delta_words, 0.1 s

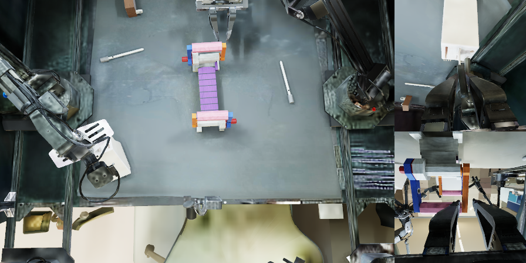R 68 915 457, 4 35 -94, 100 4 6, 21. L -293 859 140, -14 98 16, -83 -3 -55, 11. Camera 1039, -1 98 18, 100 1 0

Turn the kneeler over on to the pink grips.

R right 0 open 1 L down 6 tipnear 3 tipright 1 close 11
